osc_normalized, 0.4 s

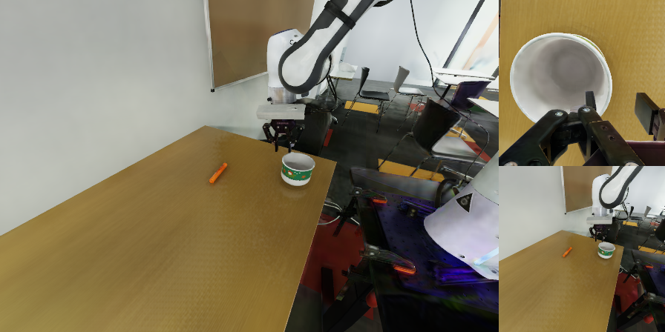R 456 -209 131, -14 1 -99, 99 -7 -14, 40. Camera 422 396 480, 20 -78 -59, -96 -27 3

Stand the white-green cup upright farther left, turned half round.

[-0.032, 0.002, -0.200, 0.000, 0.000, 0.000, 0.05]
